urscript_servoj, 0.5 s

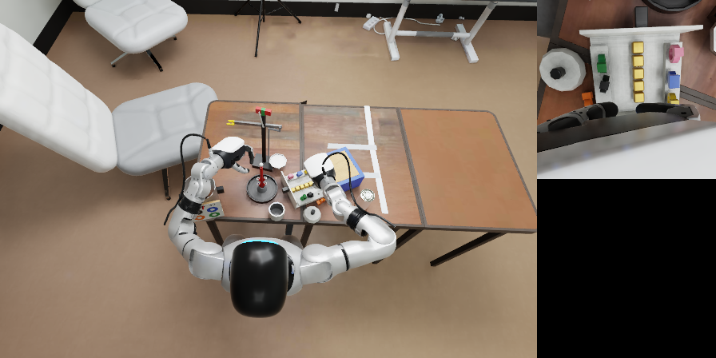R joints -43 -81 74 -24 -17 25 9, 365 -170 102, 7 8 -99, 93 36 9, 19, tips -19 119 167, -20 149 172, -20 111 95, -39 113 88, -57 125 83. L joints -26 40 -17 -10 22 20 -51, 378 64 168, -11 -53 -84, 95 -32 7, 23, tips 5 117 169, 5 152 171, 13 112 98, 34 115 95, 53 125 92. Camera -173 -20 1067, 49 1 -87, 4 -100 0
servoj([-0.7572, -1.4067, 1.2955, -0.4270, -0.3039, 0.4316, 0.1558]) # right
rq_move(209) # right
set_thumb([-0.019, 0.119, 0.167]) # right
set_index([-0.020, 0.149, 0.172]) # right
set_middle([-0.020, 0.111, 0.095]) # right
set_ring([-0.039, 0.113, 0.088]) # right
set_little([-0.057, 0.125, 0.083]) # right
servoj([-0.4593, 0.7047, -0.3050, -0.1687, 0.3768, 0.3464, -0.8840]) # left
rq_move(199) # left
set_thumb([0.005, 0.117, 0.169]) # left
set_index([0.005, 0.152, 0.171]) # left
set_middle([0.013, 0.112, 0.098]) # left
set_ring([0.034, 0.115, 0.095]) # left
set_little([0.053, 0.125, 0.092]) # left

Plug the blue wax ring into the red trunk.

servoj([-0.7648, -1.0912, 1.3178, -0.0679, -0.3389, 0.3501, 0.0523]) # right
rq_move(190) # right
set_index([-0.020, 0.148, 0.171]) # right
servoj([-0.3955, 0.8036, -0.1399, -0.1871, 0.2651, 0.3303, -0.9421]) # left
rq_move(181) # left
set_thumb([0.005, 0.118, 0.169]) # left
